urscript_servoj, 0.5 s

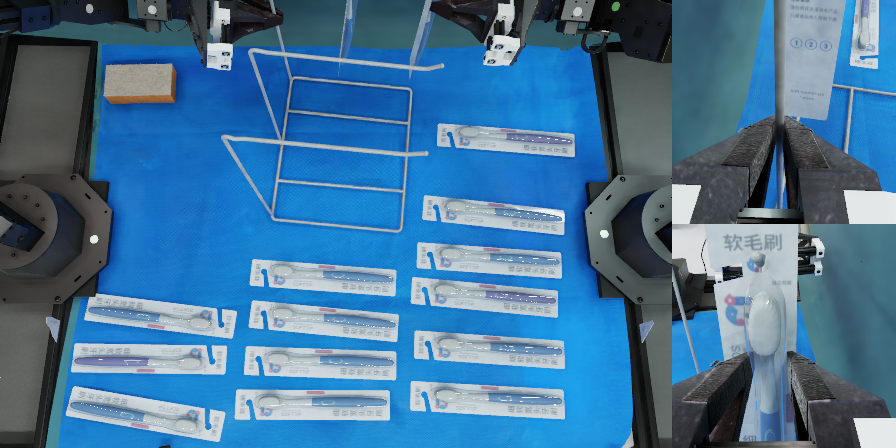R joints -56 0 42 -63 -62 43, 256 -107 236, 9 100 -2, 100 -9 -2, 18. L joints 57 5 37 76 -52 -48, 274 104 175, 8 -96 -25, -100 -8 -1, 2. Camera -162 28 768, 24 -1 -97, 0 -100 1
servoj([-0.9851, -0.0081, 0.7245, -1.0926, -1.0736, 0.7515]) # right
rq_move(182) # right
servoj([0.9925, 0.0861, 0.6418, 1.3208, -0.9097, -0.8448]) # left
rq_move(246) # left

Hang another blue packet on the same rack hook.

servoj([-0.9058, 0.0614, 0.6612, -1.0222, -1.0231, 0.7096]) # right
rq_move(237) # right
rq_move(255) # left
